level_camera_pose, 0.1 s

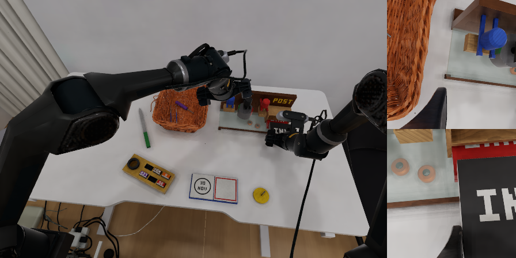R 311 628 380, 9 80 59, 99 0 -15, 76. L 97 480 440, 24 87 44, 96 -26 0, 98. Camera 681, 0 83 56, 100 0 0
R578657345509580559599500485076 L524620360524587544596474500098

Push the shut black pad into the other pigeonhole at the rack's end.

R578656349509578562599500486063 L524620360524587544596474500099
